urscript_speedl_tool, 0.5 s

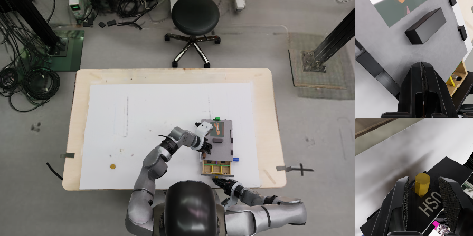R 177 1071 72, -65 63 43, -70 -71 -2, 30. L 151 1033 209, 64 77 -4, 63 -56 -54, 0. Camera 1115, 1 95 31, 100 -1 0

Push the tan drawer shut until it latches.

speedl(in_tool([0.000, 0.001, 0.000, 0.00, 0.00, 0.00]), a=5) # right
rq_move(255) # right
speedl(in_tool([0.000, -0.001, 0.001, 0.00, -0.01, 0.00]), a=5) # left
rq_move(255) # left
